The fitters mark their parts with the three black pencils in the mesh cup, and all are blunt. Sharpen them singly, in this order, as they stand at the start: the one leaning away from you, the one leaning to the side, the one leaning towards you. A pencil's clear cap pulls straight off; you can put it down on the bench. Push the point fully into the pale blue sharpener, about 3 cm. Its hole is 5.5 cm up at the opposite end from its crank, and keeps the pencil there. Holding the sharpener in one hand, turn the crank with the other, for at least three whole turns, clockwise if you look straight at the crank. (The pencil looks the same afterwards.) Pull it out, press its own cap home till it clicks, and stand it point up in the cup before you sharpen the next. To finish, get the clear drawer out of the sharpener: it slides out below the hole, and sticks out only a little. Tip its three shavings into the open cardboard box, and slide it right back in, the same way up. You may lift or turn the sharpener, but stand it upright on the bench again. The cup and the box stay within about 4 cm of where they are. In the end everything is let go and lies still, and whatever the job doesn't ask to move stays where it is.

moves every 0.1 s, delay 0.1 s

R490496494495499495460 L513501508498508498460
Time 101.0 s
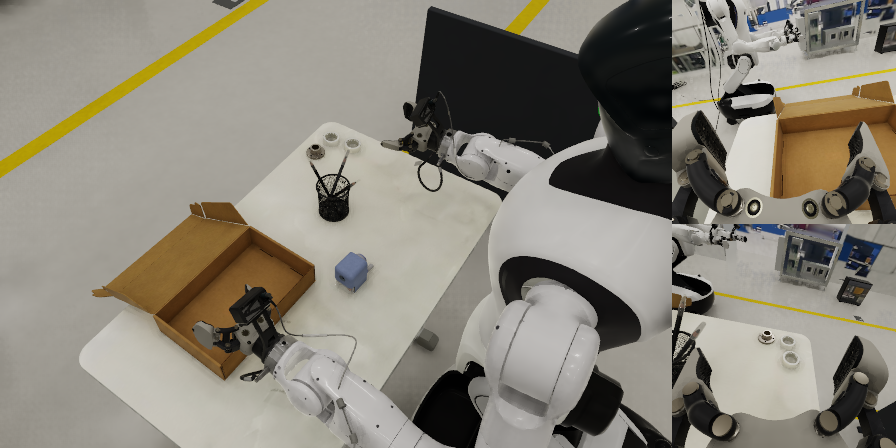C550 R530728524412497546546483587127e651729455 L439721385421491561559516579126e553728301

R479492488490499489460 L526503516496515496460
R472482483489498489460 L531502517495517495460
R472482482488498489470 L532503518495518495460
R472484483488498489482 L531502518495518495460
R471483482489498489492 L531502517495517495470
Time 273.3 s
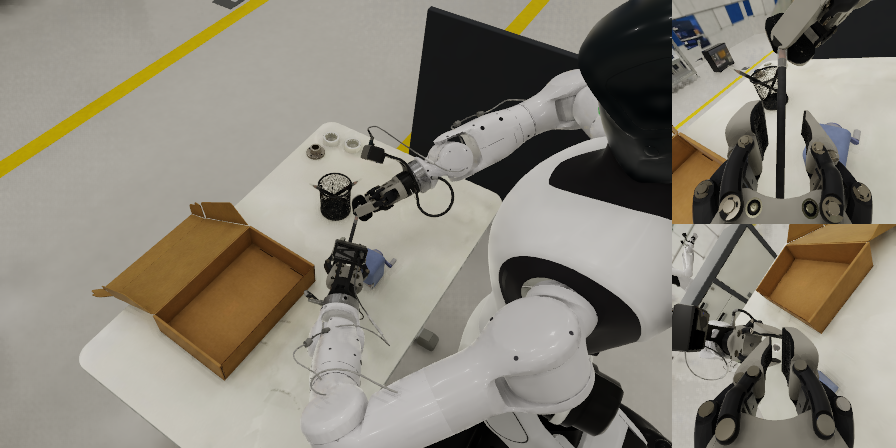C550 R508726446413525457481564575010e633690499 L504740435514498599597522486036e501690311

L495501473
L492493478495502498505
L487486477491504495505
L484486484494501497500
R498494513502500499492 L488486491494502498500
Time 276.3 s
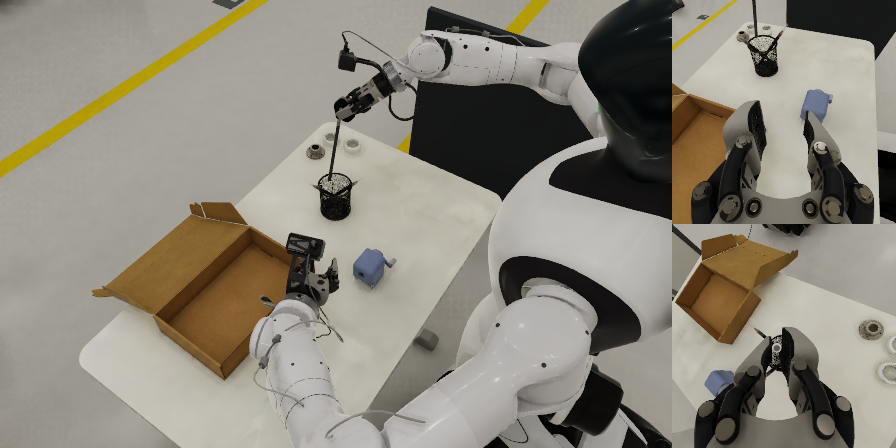C550 R498709509418553480499535594010e625676503 L491727417528526592596499472040e503673295

R499499509502501499492
R499499509
R499498507502500499492
R499498508502500499492
R499499505
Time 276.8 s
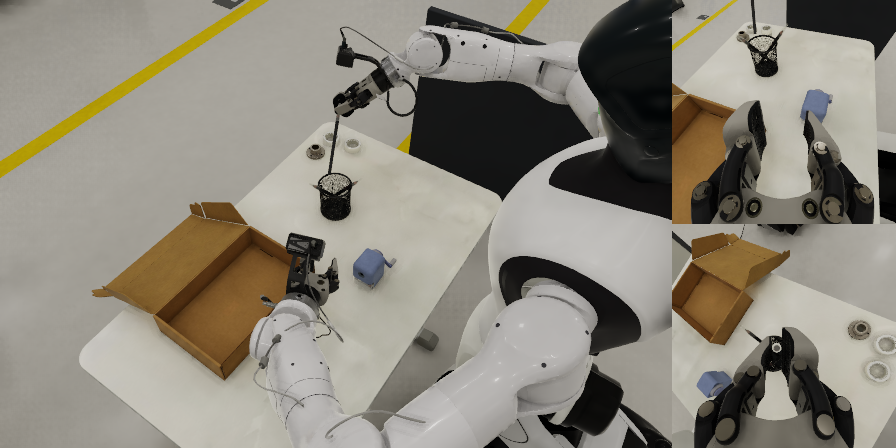C550 R497708513419555482500532595010e623675503 L491727417528526592596499472040e503673295

R499499503
hold
hold
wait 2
R500513496501500499492
R499527491
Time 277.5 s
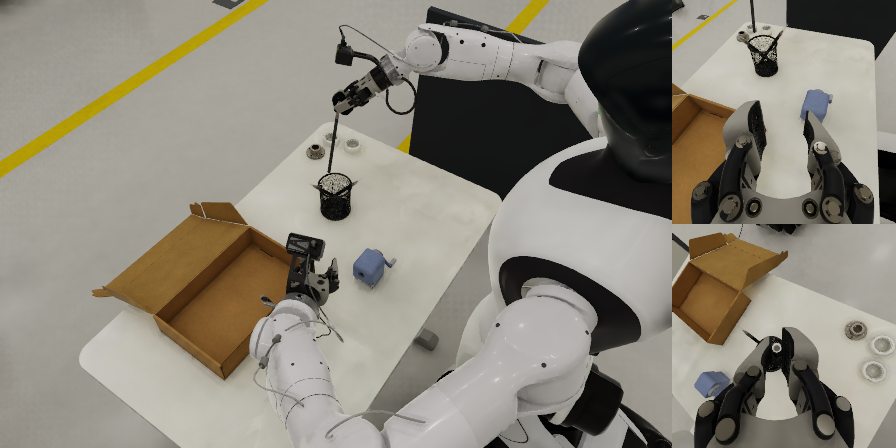C550 R497709514418555483501531595010e623676503 L491727417528526592596499472040e503673295

R498537485
R496536482
R497524486
R497520488
R496518490
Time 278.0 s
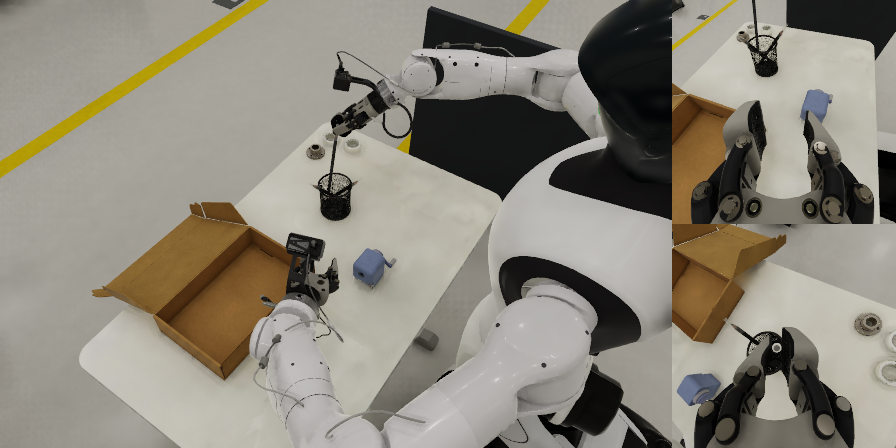C550 R495723509419556483501531595010e622680502 L491727417528526592596499472040e503673295

R497521490
R499513495
R500510498
R499509497
R499511497
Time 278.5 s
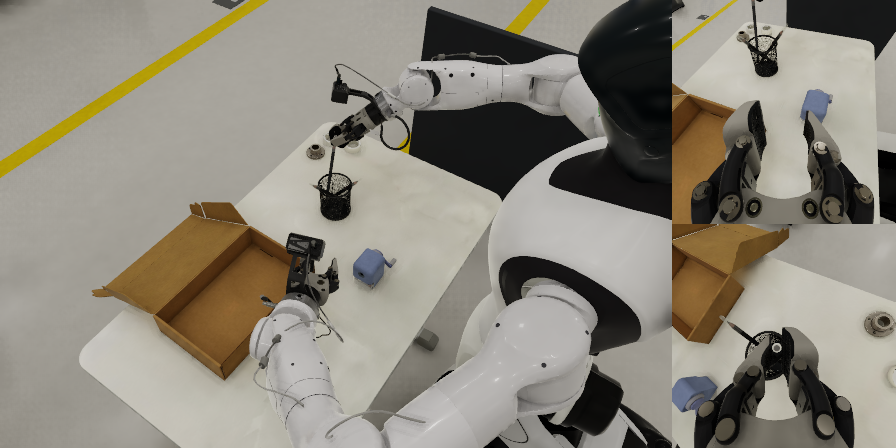C550 R494730506419556482500531595010e621682501 L491727417528526592596499472040e503673295

R499508498
R499507498
R499508498
R499509498
R500508498
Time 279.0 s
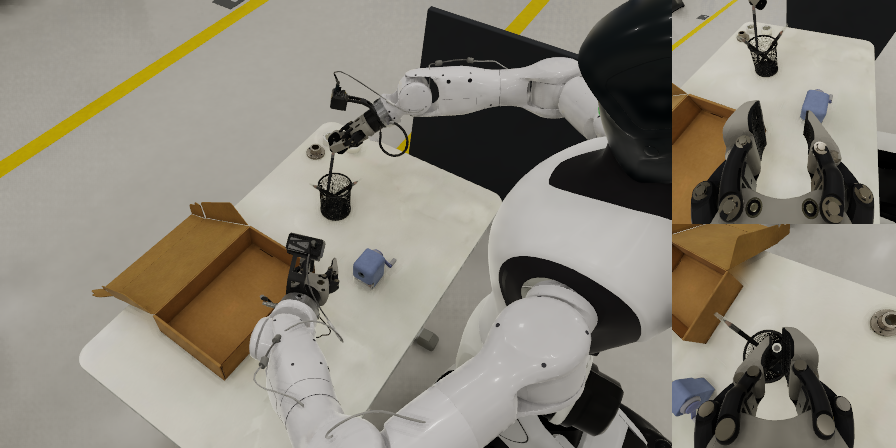C550 R494734505419556482501531595010e620684501 L491727417528526592596499472040e503673295

R500504498500500500522e500507498
R500502500500500500522e500506498
R499499500500500500517
hold
hold
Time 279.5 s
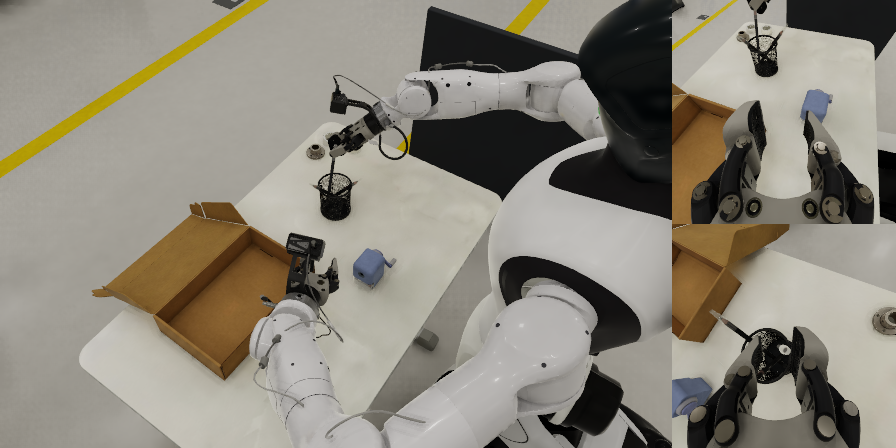C550 R494735504419557482500530595029e621685501 L491727417528526592596499472040e503673295

hold
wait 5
R513491503500500500511
R526482505500500500511
R528481498503503503533
R524486487505506505528
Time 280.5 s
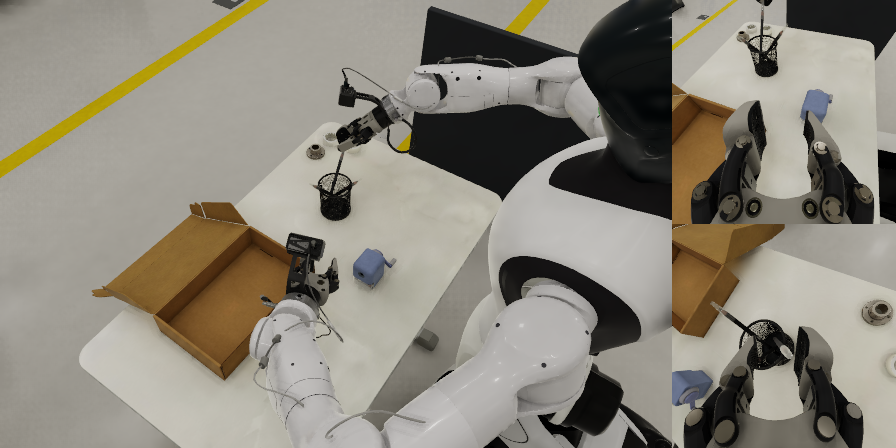C550 R501730508418556487504528596048e628683501 L491727417528526592596499472040e503673295

R520496475507507506518
R516500473509509507500
R514504468510509507500
R515507468510509507500
R515509468509509507500
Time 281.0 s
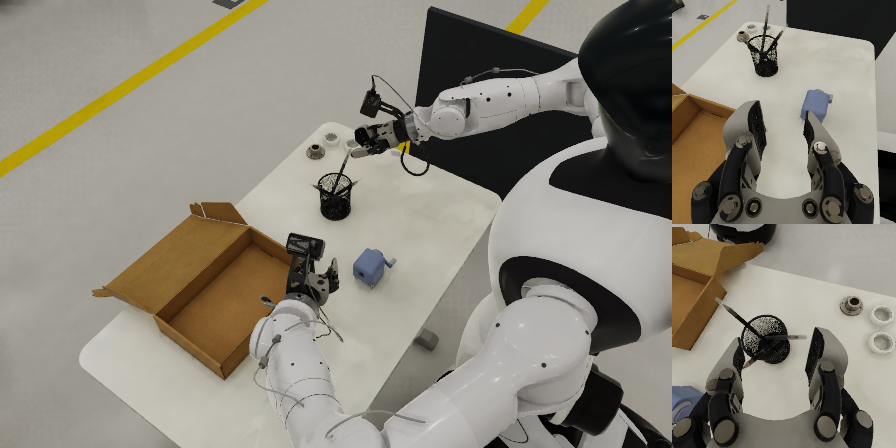C550 R509729499412545514521512597066e639684501 L491727417528526592596499472040e503673295

R515512469509509506500
R514515468509510506500
R514517468508509507500e495532488
R513519469507508506500e495535485
R511517476506508505500
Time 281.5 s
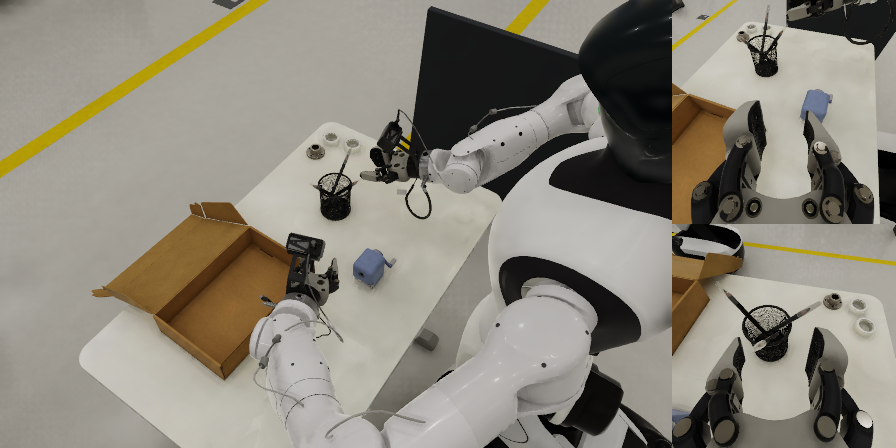C550 R516736489413530539541498591066e639695496 L491727417528526592596499472040e503673295

R507512479505505505500
R505510487502502502500
R507511495501504501500e514532473
R505505496503505503500e513532470
R507511493502505502500
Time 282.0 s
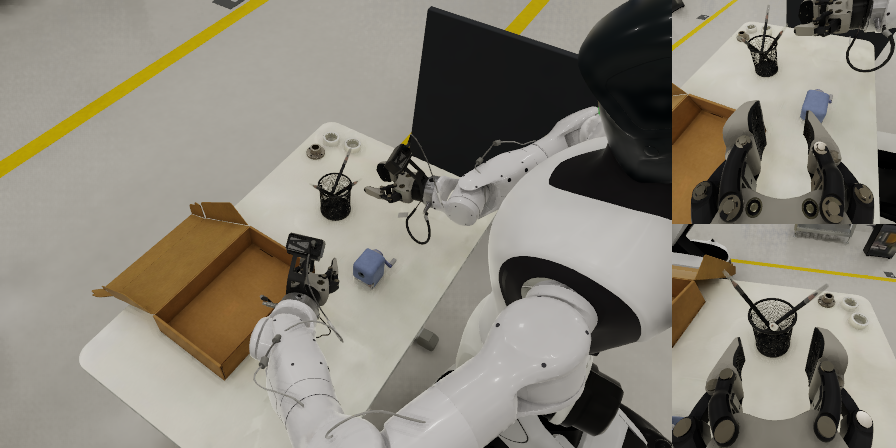C550 R519740482414521547547495588066e641710486 L491727417528526592596499472040e503673295

R505508496502504501500
R504507496502503501500
R504507496502503501500
R504507496502503501500
R503506496
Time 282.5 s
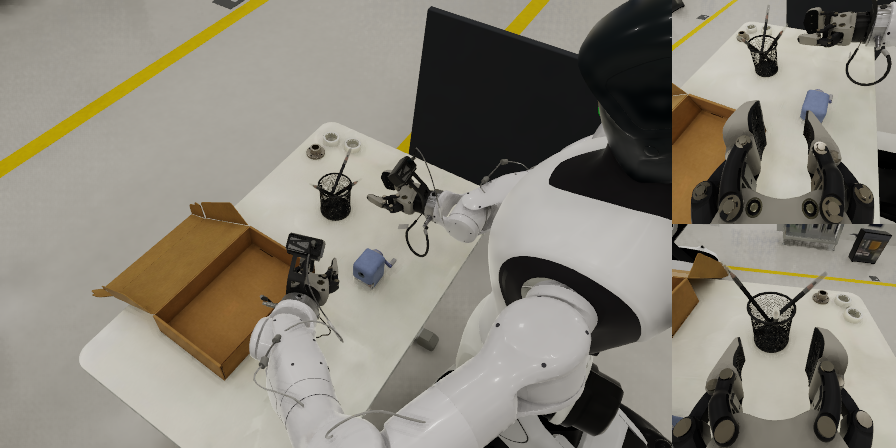C550 R520742480417516553552492585066e644719476 L491727417528526592596499472040e503673295

R502504498
Re504505492
Re503504493
R501502500
hold
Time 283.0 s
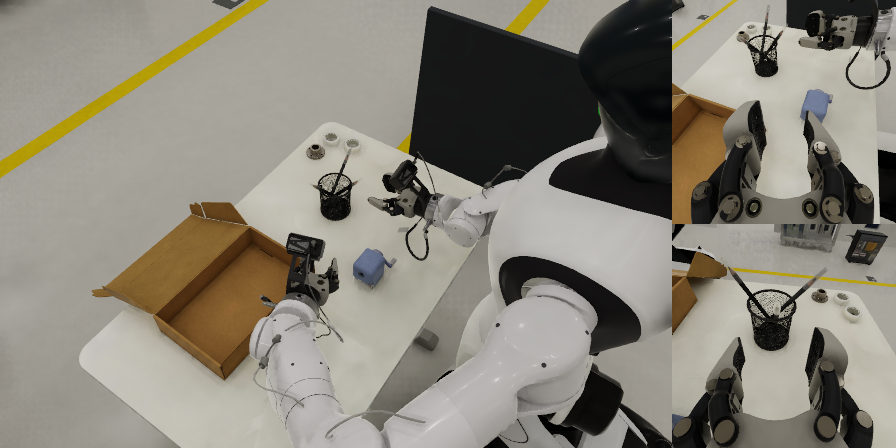C550 R521743479417516553553492585066e645722472 L491727417528526592596499472040e503673295

hold
R491499506500500501468
R483497511499500501468
R484494512500501501478
R487496509500501501495e495511484
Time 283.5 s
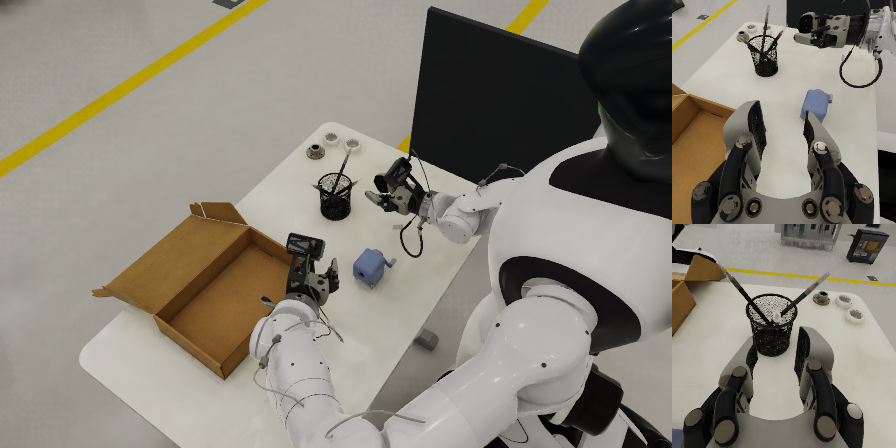C550 R516742482417516554553493584035e643723471 L491727417528526592596499472040e503673295

R488499507e497513479
R491502509
R495501507
R495500504
R494500503e499508485
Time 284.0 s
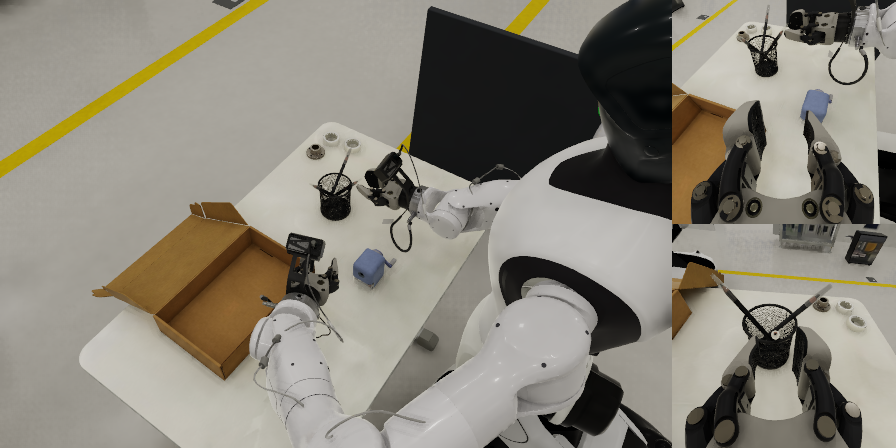C550 R512743485417515554554493584035e640726466 L491727417528526592596499472040e503673295

R493500504e498510482
R495503505
R495502506
R495500503
R498499501500500500466e500504492
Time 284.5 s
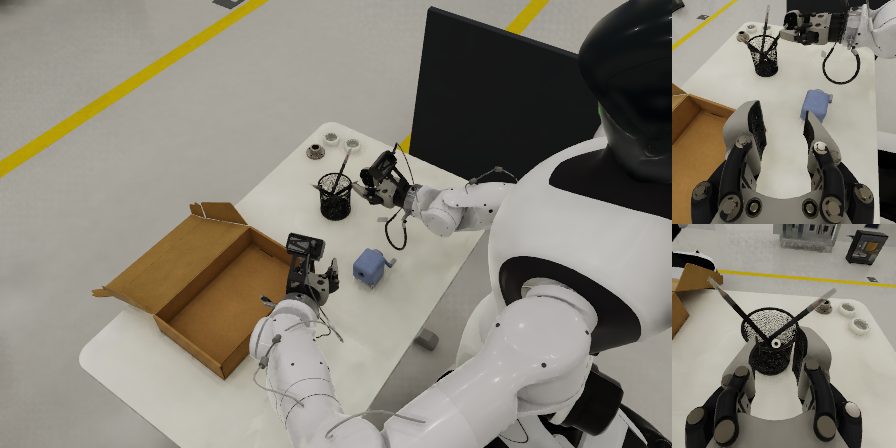C550 R509743487417515554554493584035e639728462 L491727417528526592596499472040e503673295

R499500500500499500466e501504491
R501501500499500500478
R500500500500500500491
R500500499500500500491
R500500499500500500491
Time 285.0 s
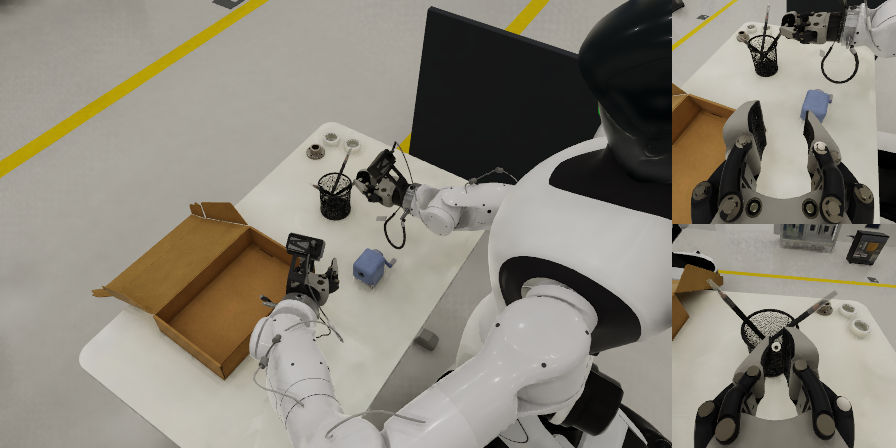C550 R508743487417515554553494584010e639729461 L491727417528526592596499472040e503674296

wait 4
R505489496 L502503508507501504500
R510478492 L504506515514502509500
R513468487 L507510515513503508500
R513464485e513501494 L505510513511502507500
R512467486e512503488 L502507512510502506500
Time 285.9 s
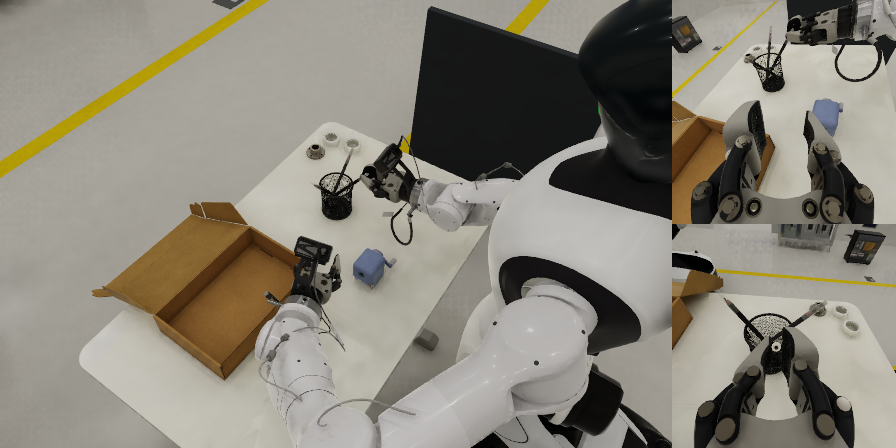C550 R513734484417516554553492584010e642728462 L492729422528512595594517470040e501679301

R514466488 L503507511509502506500
R514464489 L502507511510501506500
R514462487e508501493 L504507511510501506500
R509475490e506505485 L502506507506501504500
R504480488493497502491 L503506510508502505500
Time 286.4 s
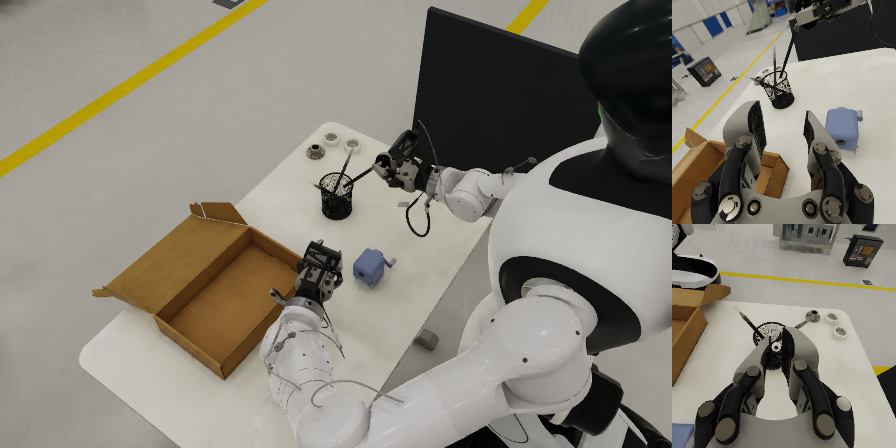C550 R520720479417516554553493584010e646729458 L494731428530499595591530471040e500686309

R501478483487495502491 L503507515514502508500
R495477481484494504491 L504508511509501505500
R491484483483493504491e488507485 L500506503
R490490485482493503491e487508484
R490491485482494503491
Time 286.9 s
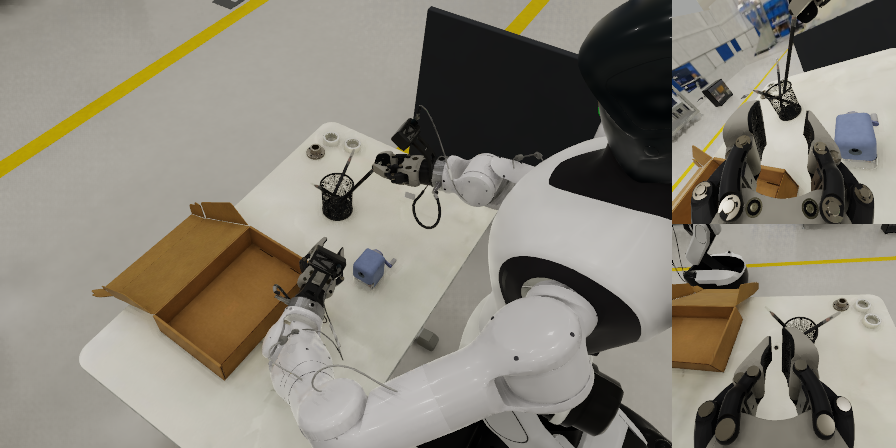C550 R517715470412528538544519588010e643731453 L494733431532490594588540474040e500691315

R490492485483494503491
R490493485483494503491
R490497485483494502491
R489500485483493502491
R489506486482494502491
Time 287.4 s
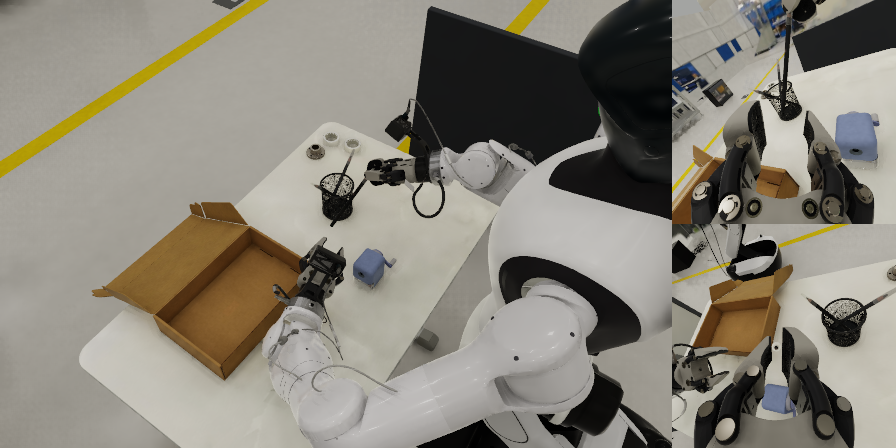C550 R512714462407534517532547582010e637733447 L494733431532490594588540474040e500691315

R489508488482494502491
R490510488484494501491
R492509491487496501491
R494507492489497501491
R496504496493498500491
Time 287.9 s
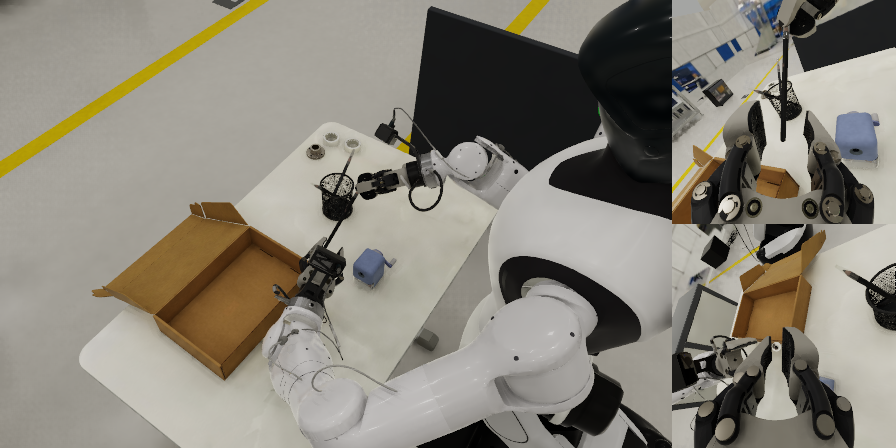C550 R508717455406534499524568569010e633735441 L494733431532490594588540474040e500691315

R497504498495498500491
R496503496495498501491
R496504496494498501491
R496504496493498501491
R497504496494498500491
